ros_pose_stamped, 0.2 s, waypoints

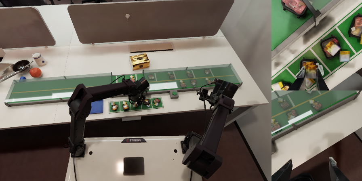R 225 -434 167, 57 -28 -77, -44 -90 0, 57. L 280 -36 47, 24 -17 -96, -59 -81 0, 19. Camera -166 0 866, 54 -2 -84, -3 -100 1
right_pose: {position: {x: 0.2252, y: -0.4340, z: 0.1671}, orientation: {x: 0.916, y: -0.212, z: 0.331, w: 0.078}}
right_gripper: {position: 0.0571}
left_pose: {position: {x: 0.2805, y: -0.0358, z: 0.0468}, orientation: {x: 0.941, y: -0.304, z: 0.142, w: 0.047}}
left_gripper: {position: 0.0186}

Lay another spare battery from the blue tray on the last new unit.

right_pose: {position: {x: 0.2251, y: -0.4340, z: 0.1670}, orientation: {x: 0.917, y: -0.212, z: 0.330, w: 0.077}}
right_gripper: {position: 0.0577}
left_pose: {position: {x: 0.2829, y: -0.0719, z: 0.0501}, orientation: {x: 0.930, y: -0.337, z: 0.140, w: 0.049}}
left_gripper: {position: 0.0000}
